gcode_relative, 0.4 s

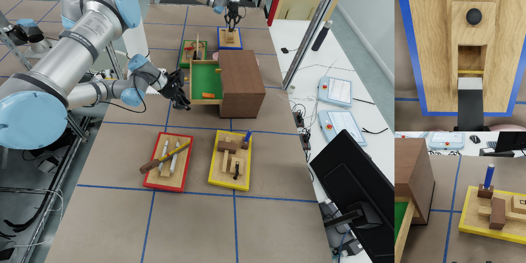R 344 -472 276, 62 4 -79, 7 -100 0, 37. L 615 485 157, 1 -46 -89, 100 2 0, 32. Camera 415 -1131 1006, -2 57 -82, 100 5 1

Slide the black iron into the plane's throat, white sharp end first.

T1 G91 G1 X0.0 Y0.0 Z0.0 A0.0 B0.0 C0.0 S36.4
T2 G91 G1 X-0.1 Y5.3 Z-6.0 A0.0 B0.0 C0.0 S0.0
